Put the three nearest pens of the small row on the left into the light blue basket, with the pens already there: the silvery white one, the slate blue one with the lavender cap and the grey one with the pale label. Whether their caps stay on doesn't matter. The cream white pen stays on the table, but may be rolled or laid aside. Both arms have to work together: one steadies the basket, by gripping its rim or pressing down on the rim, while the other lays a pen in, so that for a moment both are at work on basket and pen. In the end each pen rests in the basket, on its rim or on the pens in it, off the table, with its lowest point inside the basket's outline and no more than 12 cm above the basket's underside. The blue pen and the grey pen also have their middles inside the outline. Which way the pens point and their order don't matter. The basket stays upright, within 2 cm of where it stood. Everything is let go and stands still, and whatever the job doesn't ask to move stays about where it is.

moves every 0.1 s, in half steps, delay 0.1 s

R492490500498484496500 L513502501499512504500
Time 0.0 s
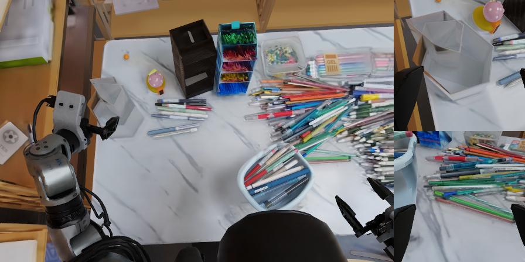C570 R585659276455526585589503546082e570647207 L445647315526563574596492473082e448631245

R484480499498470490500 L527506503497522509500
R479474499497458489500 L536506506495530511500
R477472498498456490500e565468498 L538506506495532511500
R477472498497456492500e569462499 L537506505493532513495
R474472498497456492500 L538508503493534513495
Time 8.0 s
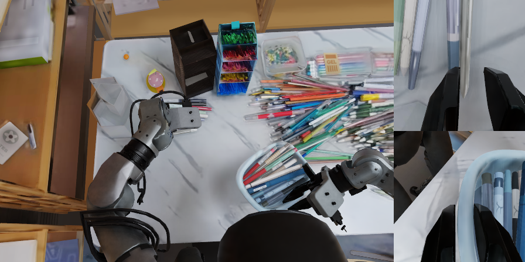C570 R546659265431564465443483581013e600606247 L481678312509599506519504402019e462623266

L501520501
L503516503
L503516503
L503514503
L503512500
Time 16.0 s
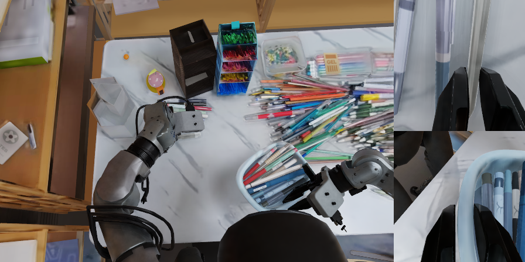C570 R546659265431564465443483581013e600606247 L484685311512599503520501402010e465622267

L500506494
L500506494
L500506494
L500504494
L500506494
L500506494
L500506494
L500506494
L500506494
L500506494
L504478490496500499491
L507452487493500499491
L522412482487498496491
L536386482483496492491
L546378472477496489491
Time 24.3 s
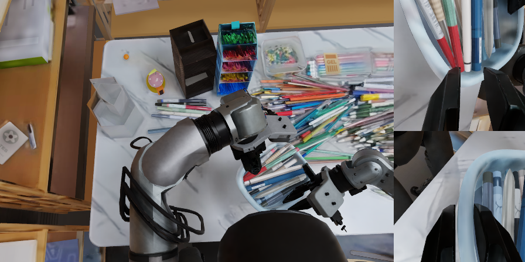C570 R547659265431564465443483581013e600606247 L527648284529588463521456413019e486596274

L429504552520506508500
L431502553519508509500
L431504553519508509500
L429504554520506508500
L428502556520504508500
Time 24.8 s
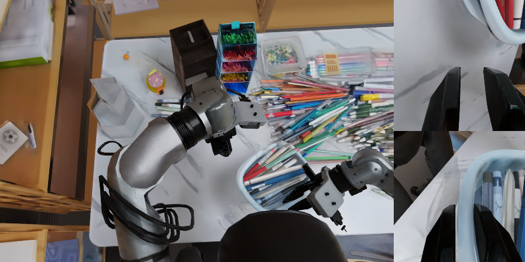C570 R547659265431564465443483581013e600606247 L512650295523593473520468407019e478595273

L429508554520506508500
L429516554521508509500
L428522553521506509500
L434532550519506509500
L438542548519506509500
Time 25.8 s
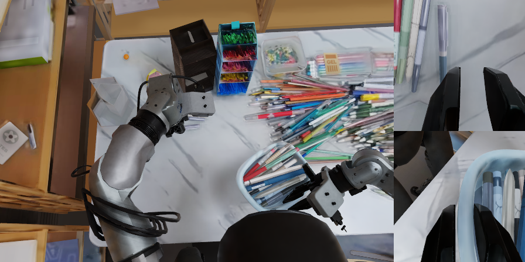C570 R547659265431564465443483581013e600606247 L488667312513599494515492402019e470604272

L478530523511502505500
L481528520510502504500
L479530516509502505500
L482524516509504505500
L483520515507502504500
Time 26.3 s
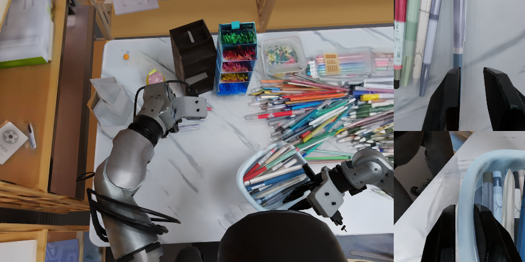C570 R547659265431564465443483581013e600606247 L485674315511599499514497401019e470610272

L485516513507502504500
L488514513506502503500
L489512512504502504500
L488512510504502504500
L488510510504502504500
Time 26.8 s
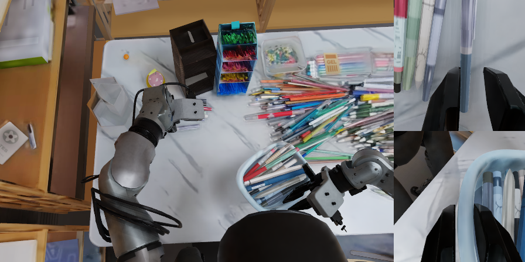C570 R547659265431564465443483581013e600606247 L483678316511599501513500401019e471612272

L487506507
L490502507
L493498504
L492498503
L493498502
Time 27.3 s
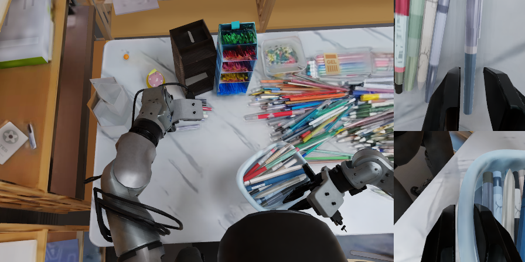C570 R547659265431564465443483581013e600606247 L483679317510599502513500401019e471613272

L492498503
L493498504
L496498504
hold
hold
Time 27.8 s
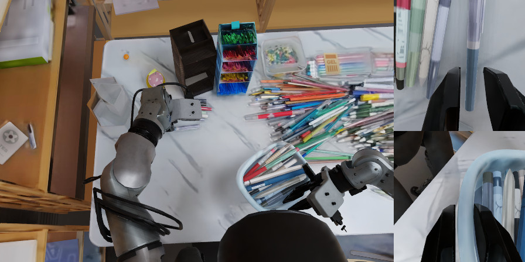C570 R547659265431564465443483581013e600606247 L482679317509600503513501401019e471614272

hold
L497508497501500501500
L493518496503498503500
L494522495
L494522495
L496518499
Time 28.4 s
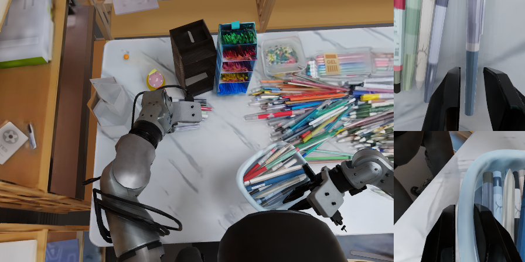C570 R547659265431564465443483581013e600606247 L481681317508600504513503401019e471615272

L499518499
L499520501
L499520499
L497514500
L497506500
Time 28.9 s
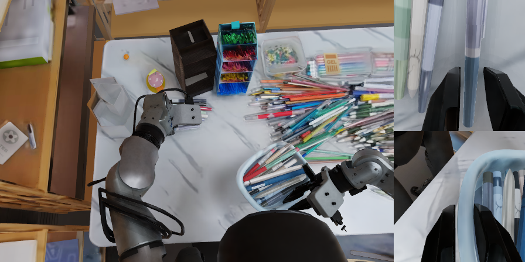C570 R547659265431564465443483581013e600606247 L481685317508600504513503401019e473617272

L499506499497500500481
L500506497497500500481
L498506496497500500487
L497506494497498500487
L497506494497498500487
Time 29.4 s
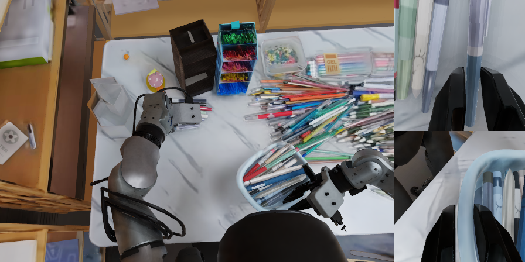C570 R547659265431564465443483581013e600606247 L481685318508600504513503401013e473617272

L500506494
L500504494
L504480493
L508454488496498499490
L522414485490494496490
L536386485486490495490
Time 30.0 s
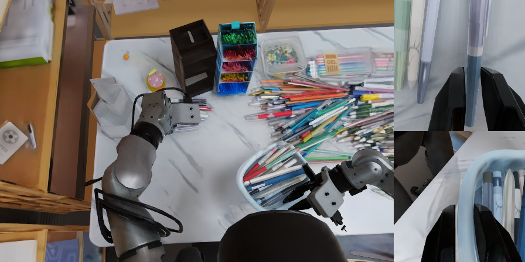C570 R547659265431564465443483581013e600606247 L481678316507600501515500401013e472612272

L546380475481486493490
L547382470480484495490
L561396459479484494490
L576408451476484494490
L583438447479486494490
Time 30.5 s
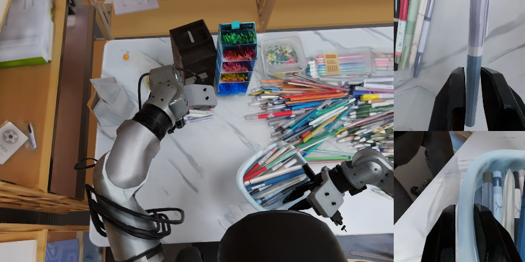C570 R547659265431564465443483581013e600606247 L492655309510599487525485404013e474599272

L582460451484486493490
L578472453487488493490
L554478472491492495490
L553482473494494495490
L561486470494492495490
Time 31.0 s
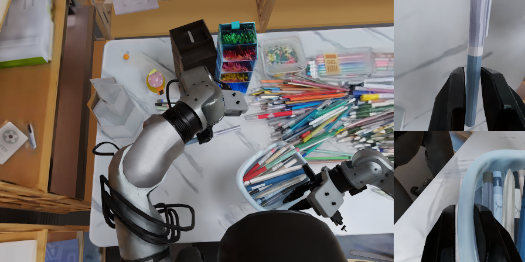C570 R547659265431564465443483581013e600606247 L505651299513596477532474409013e481595273

L579486460491492495490
L557486472494494495490
L554484474494492495490
L560484471494492495490
L573484464493492493490
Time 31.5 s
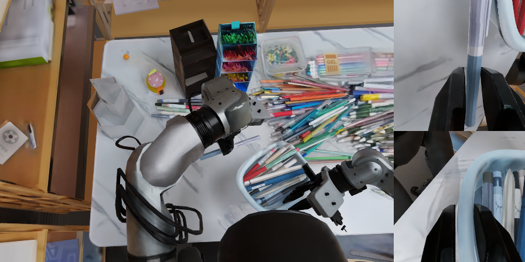C570 R547659265431564465443483581013e600606247 L518650291515594470535467412013e488595273

L553484473494492495490
L545486479494492495490
L540488480496494496490
L540488480497496494490
L534488485498496496490e522484491
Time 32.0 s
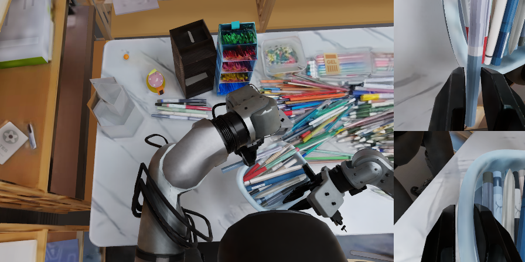C570 R547659265431564465443484581013e600606247 L528650286518592466538462416013e495596273

L529488486e521482490
L524490489497498497490
L520494491
L520492494500498497490
L520490494500498497490
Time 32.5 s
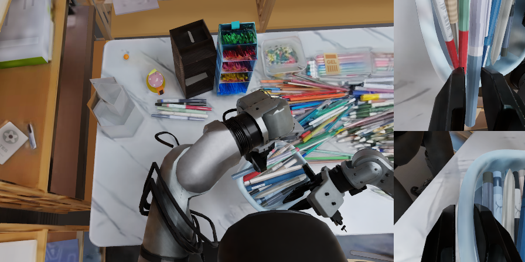C570 R547659265431564465443484581013e600606247 L532650283519592464540460417013e499595272

L521490492498498496490
L515490495
L510488498e505484494
L507490501e504484493
L506494503
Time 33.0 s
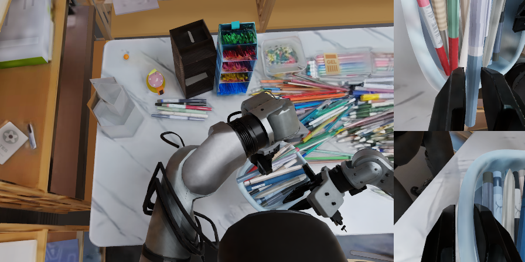C570 R547659265431564465443484581013e600606247 L534649282520591463540458419013e500595271

L504496501
L503494503
L504492501
L504494501
L501496501
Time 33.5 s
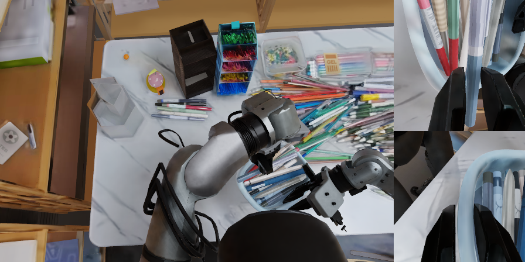C570 R547659265431564465443484581013e600606247 L534648282520591464540459418013e501594271

hold
hold
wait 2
L507518498
L517538497
L518540498
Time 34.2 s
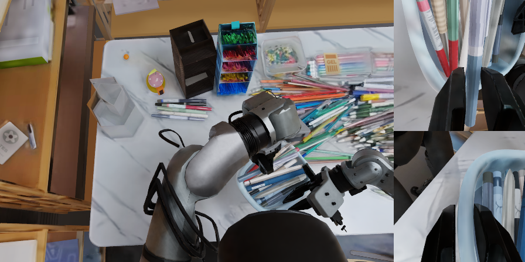C570 R547659265431564465443484581013e600606247 L535651282520591464540459418013e501595271

L516530498
L508522500
L508520497
L506512497
L504506498
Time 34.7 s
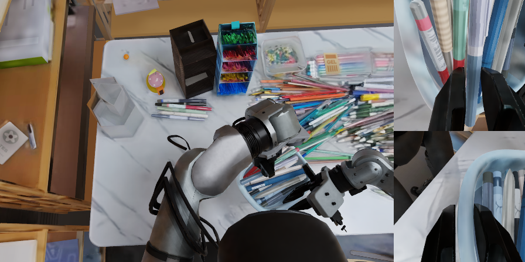C570 R547659265431564465443484581013e600606247 L537656281520591464540458418013e503599271

L501504499500500500514
L501504499500500500506
L501504499
L503504497
L503502497
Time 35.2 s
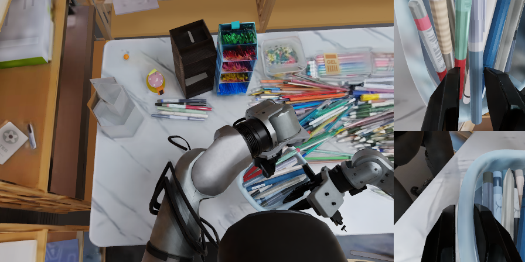C570 R547659265431564465443484581013e600607247 L537656282521591464540459418019e503599271

hold
hold
L492472506
L483442515
L457448537510506504500
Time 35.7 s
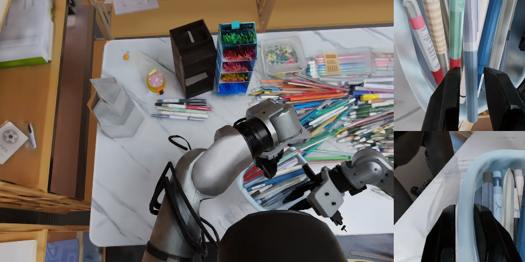C570 R547659265431564465443484581013e600607247 L537652281522590462539457419019e501597271

L435476551519512507500
L425494556523516505500
L428498556524520506500e455476501
L428500556524520506500e459480500
L428504556521520506500
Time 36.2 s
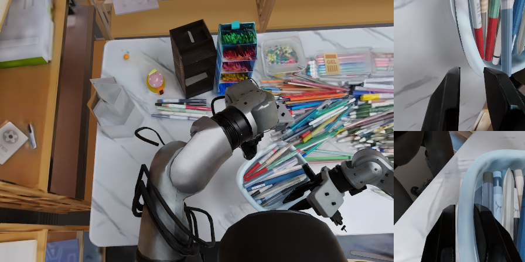C570 R547659265431564465443484581013e600607247 L524648292517595473532469410019e494592272

L449502540516512504500
L449502540517514505500
L442502544517516505500
L427502557521518506500
L449502540514514505500
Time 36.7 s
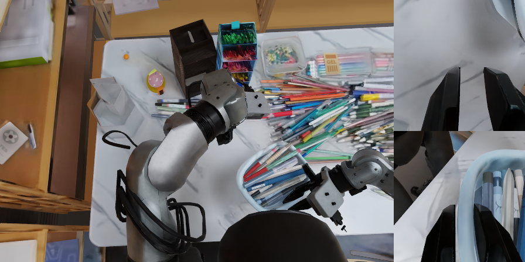C570 R547659265431564464443484581013e600607247 L512649302514598483522480405019e486590272

L447506538516514507500
L443510543519516507500
L427514554524518506500
L452508540517514505500
L454518537517514505500
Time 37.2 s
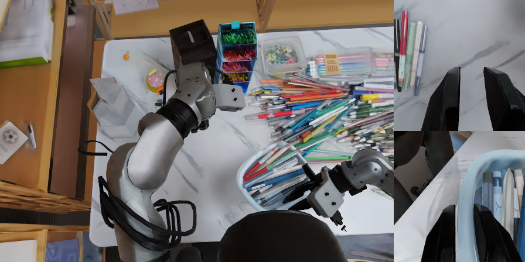C570 R547659265431564464443484581013e600607247 L500652310511599493513492401019e479593272

L452530540519514507500
L439540547521516506500
L446548545521516506500
L453556541520516505500
L460556537518514504500
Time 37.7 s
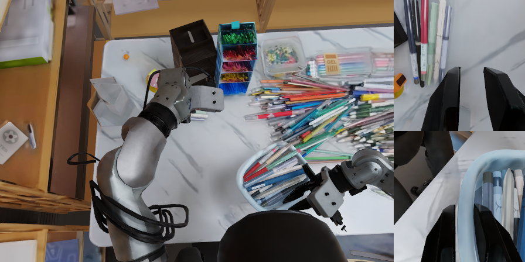C570 R547659265431564464443484581013e600607247 L491663317509600503502503400019e475599273

L470536529516510504500
L474528525514508505500
L478526520511508505500
L478528518510506504500
L484522517510506504500
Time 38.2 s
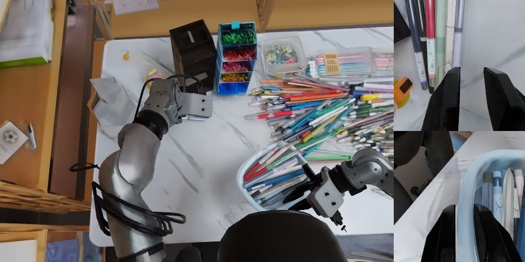C570 R547659265431564464443484581013e600607247 L487672321509599510497510401019e473606273

L485516516509506503500
L485512513507506504500
L486510512507504504500
L488510510504504504500
L489512509504504504500
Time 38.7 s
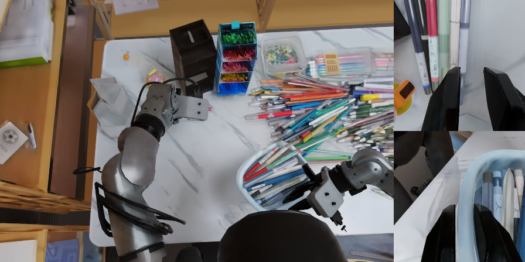C570 R547659265431564464443484581013e600607247 L485676323509599513494514401019e473609273

L488510510504504504500
L489504509504502504500
L490498507
L493496504
L493496504
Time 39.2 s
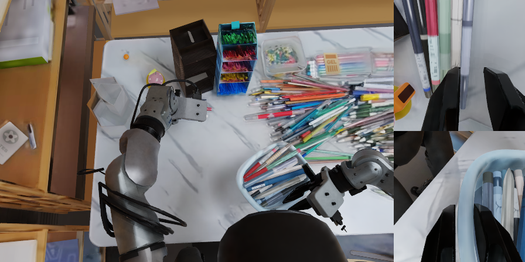C570 R547659265431564464443484581013e600607247 L485678323509598515493515401019e474611273

L490494505
L490494505
L494496503
L497496503
L499496501
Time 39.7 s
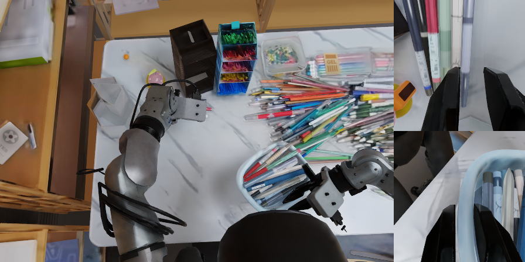C570 R547659265431564464443484581013e600607247 L484678324508598516493516402019e474611273

hold
hold
hold
hold
L499512501
L499524501
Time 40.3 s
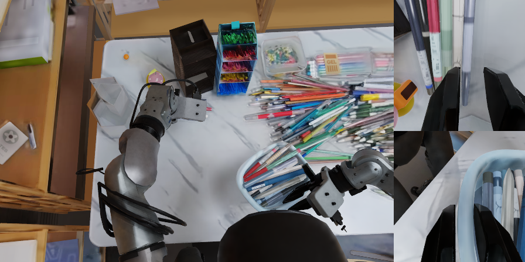C570 R547659265431564464443484581013e600607247 L484678324508598516492516402019e474612273

L499522504
L501518501
L501516501
L503514500
L504512498
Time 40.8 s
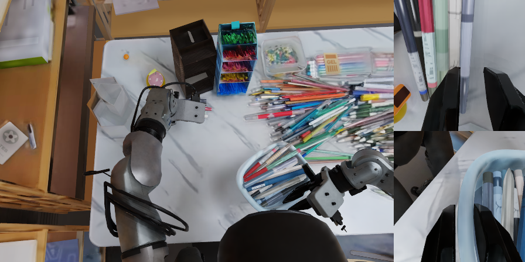C570 R547659265431564464443484581013e600607247 L483682324507599516492516402019e475615273

L503512497
L504518493
L503518494
L503516491
L504514490
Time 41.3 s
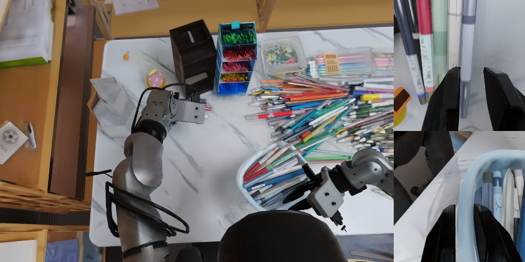C570 R547659265431564464443484581013e600607247 L483683324507598517493517402019e476616273

L503510491
L501506499
L501506499
L501504499
L503504494
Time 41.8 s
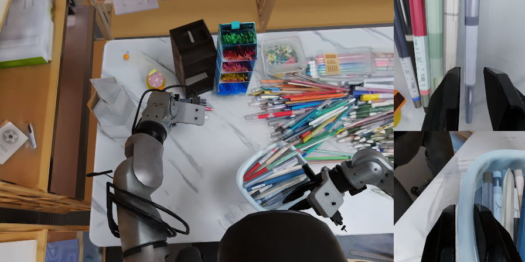C570 R547659265431564464443484581013e600607247 L483684324507598516492517402019e476617273

L503504494
L504504496
L503504497
L503504497
L503504497
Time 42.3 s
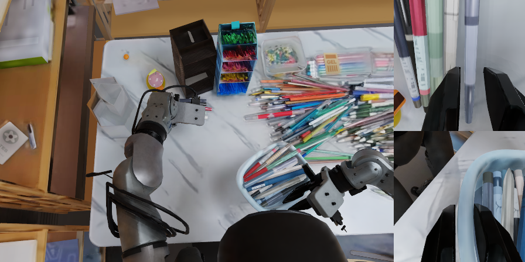C570 R547659265431564464443484581013e600607247 L483684324507598517493517402019e475617273

L503504497
L503504497499500499481
L503504497499500499481
L500504500500500500491
L500504500500500500491
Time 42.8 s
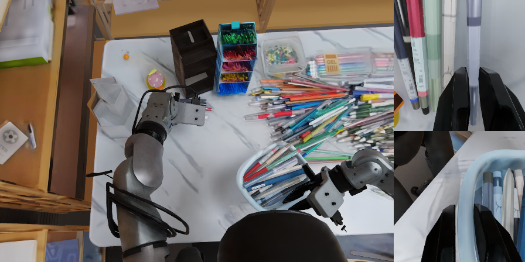C570 R547659265431564464443484581013e600607247 L484684324508598516493516402009e476617273

L500504500500500500492
hold
hold
L500504497
L500504497
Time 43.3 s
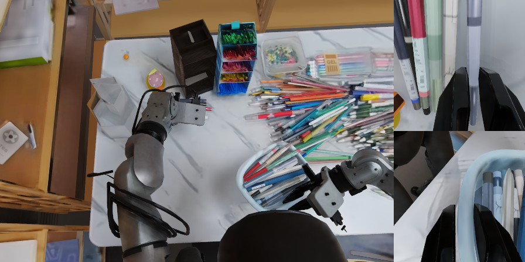C570 R547659265431564464443484581013e600607247 L484684324508598516492517402009e476616273

hold
hold
L501478496497498500492
L504452493494496497492
L515414487487488493492
L524386487483478489492
